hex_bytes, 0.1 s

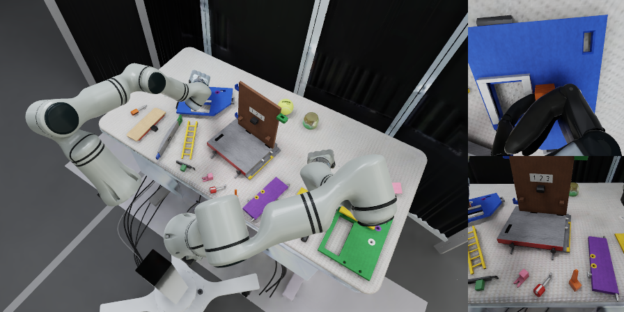R 273 879 487, -11 96 -26, 13 27 95, 36, tips -17 94 114, -33 125 135, -29 87 77, -41 86 60, -60 81 54. L -140 937 932, 10 99 -4, 17 2 99, 26, tips 16 94 111, 41 116 138, 36 84 80, 48 85 63, 64 81 53. Camera 976, 0 83 55, 100 0 0

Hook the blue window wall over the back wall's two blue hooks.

8008008008008008009728008008008008008008008008008008008008008008007A87FC76B83B789852FFF800800800800800800800800800800800800800800800
